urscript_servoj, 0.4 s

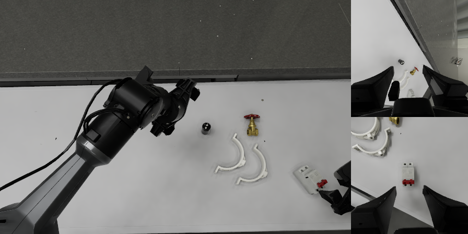R joints -52 85 -46 27 55 -96, 219 -423 90, 29 16 -94, 50 -86 1, 60. L joints -39 107 -106 5 59 -90, 393 -13 231, 46 -26 -84, 63 -57 53, 72. Camera 143 -10 726, 41 2 -91, 1 -100 -2
servoj([-0.9030, 1.4770, -0.7966, 0.4723, 0.9672, -1.6714]) # right
rq_move(102) # right
servoj([-0.6746, 1.8733, -1.8528, 0.0891, 1.0293, -1.5712]) # left
rq_move(71) # left

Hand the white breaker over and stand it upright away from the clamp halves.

servoj([-0.8936, 1.4992, -0.7555, 0.4904, 0.9106, -1.6985]) # right
rq_move(101) # right
rq_move(69) # left
